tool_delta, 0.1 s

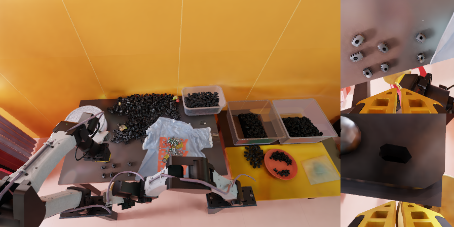R -234 922 152, -63 77 -2, -21 -15 97, 5. L -275 768 284, 28 96 -5, 96 -29 -5, 3. Camera 885, 0 83 56, 100 0 0

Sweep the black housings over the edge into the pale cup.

R500500500500500500495 L502500501499501501501
